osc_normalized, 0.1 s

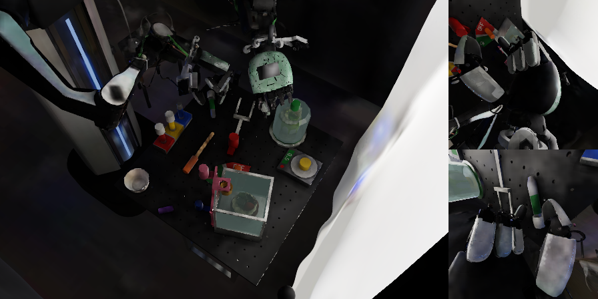R 309 135 28, 4 -5 -100, -79 -61 0, 33, tips 42 103 68, 45 43 74, 24 75 5, 38 75 -8, 53 71 -22. L 494 115 179, -18 -18 -97, 71 -71 0, 41, tips 20 -107 77, 22 -40 78, 16 -73 12, 32 -74 0, 49 -73 -10. Camera 724 -396 902, -28 41 -87, 82 57 0

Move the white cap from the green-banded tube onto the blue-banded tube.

[0.000, -0.001, -0.015, 0.002, 0.001, 0.014, 0.18, 0.000, 0.000, 0.000, 0.000, 0.000, 0.000, 0.000, 0.000, 0.000, 0.000, 0.000, 0.000, 0.000, 0.000, 0.000, 0.000, 0.000, 0.000, 0.000, 0.000, 0.000, 0.01, 0.000, 0.000, 0.000, 0.000, 0.000, 0.000, 0.000, 0.000, 0.000, 0.000, 0.000, 0.000, 0.000, 0.000, 0.000]
